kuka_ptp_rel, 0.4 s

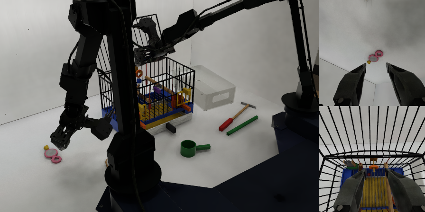R joints 40 19 9 121 -36 -99, 469 -17 211, 75 0 -66, 2 -100 1, 45. L joints 6 5 53 35 8 108, 338 340 89, 43 11 -89, -64 74 -22, 46. Camera -485 553 668, 72 -48 -50, -56 -83 0

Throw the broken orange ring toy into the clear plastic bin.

R: PTP_REL {A1 -0.26, A2 -0.07, A3 0.04, A4 0.12, A5 0.10, A6 -0.25}
R: GRIP(45.5)
L: PTP_REL {A1 3.70, A2 0.67, A3 0.31, A4 11.45, A5 -6.16, A6 7.55}
L: GRIP(45.9)
